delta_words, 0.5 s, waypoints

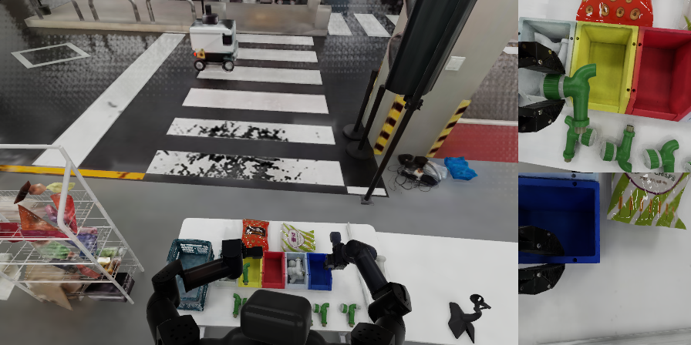R 387 1320 586, 1 98 18, 100 0 -5, 10. L -92 1258 543, 1 100 2, 8 2 -100, 40. Camera 1386, 1 72 70, 100 -1 0

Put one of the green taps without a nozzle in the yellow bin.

R tipaway 0 close 10 L right 41 down 14 away 56 ccw 2 close 16
